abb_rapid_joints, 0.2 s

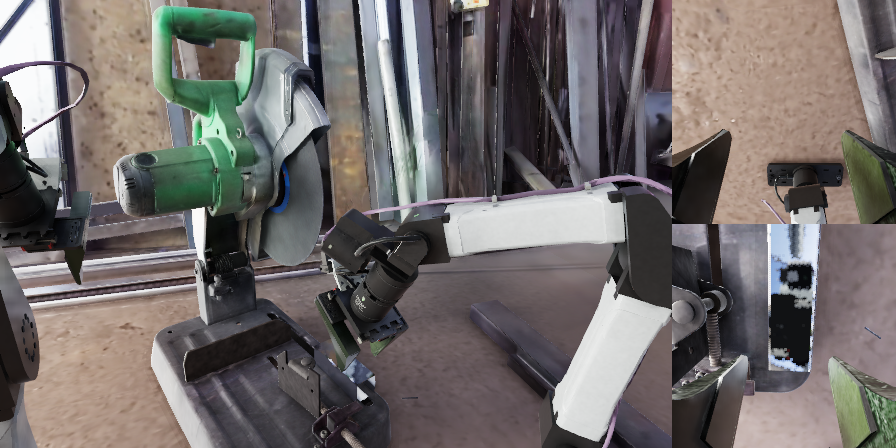R joints 53 81 66 -46 15 29, 214 -72 146, 49 21 -85, 35 -93 -3, 63. L joints 11 85 110 -87 5 10, 274 355 311, 49 1 -87, -1 -100 -1, 87. Camera -321 118 577, 90 -26 -35, -27 -96 1
T_ROB_R: MoveAbsJ [53.4,80.9,65.6,-46.2,15.4,29.0], vmax, fine, tool0;
T_ROB_R: g_MoveTo 63.3;
T_ROB_L: MoveAbsJ [11.1,84.7,110.5,-86.9,4.9,10.3], vmax, fine, tool0;
T_ROB_L: g_MoveTo 87.0;

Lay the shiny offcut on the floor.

T_ROB_R: MoveAbsJ [53.4,81.2,65.4,-46.0,16.7,29.4], vmax, fine, tool0;
T_ROB_R: g_MoveTo 63.0;
